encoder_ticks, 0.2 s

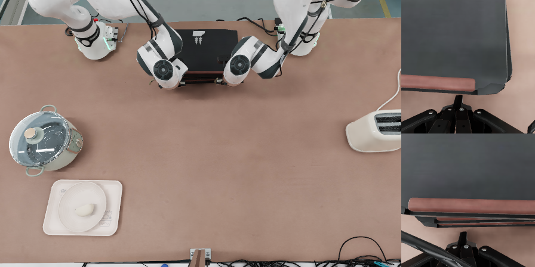R joints 43 26 10 -129 19 138 -144, 231 -118 19, -38 -1 -93, -3 100 0, 0. L joints -30 23 -22 -137 -14 144 139, 223 150 25, -37 -1 -93, -3 100 0, 1. Camera 854 30 1052, -34 -1 -94, 1 100 -2
2539,2346,2166,584,2266,3621,405,0,1709,2305,1794,486,1891,3683,3633,1

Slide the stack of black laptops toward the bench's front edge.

2540,2337,2168,574,2268,3625,406,0,1708,2309,1793,484,1890,3689,3634,0
